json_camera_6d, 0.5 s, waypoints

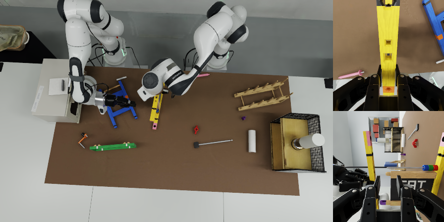R -194 -41 1320, 99 15 -5, 0 27 96, 34. L -51 -110 1275, 4 6 100, -99 -16 5, 25. Camera 1449, 0 -27 -96
{"right": {"position": [-0.194, -0.041, 1.320], "rotation": [-0.160, 0.950, -0.269, 0.003, 0.273, 0.962], "gripper": 0.034}, "left": {"position": [-0.051, -0.110, 1.275], "rotation": [-0.162, 0.985, -0.054, -0.986, -0.159, 0.049], "gripper": 0.025}}

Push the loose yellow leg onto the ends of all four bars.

{"right": {"position": [-0.194, -0.042, 1.321], "rotation": [-0.163, 0.949, -0.268, -0.002, 0.272, 0.962], "gripper": 0.034}, "left": {"position": [-0.050, -0.108, 1.287], "rotation": [-0.162, 0.985, -0.055, -0.986, -0.160, 0.051], "gripper": 0.000}}
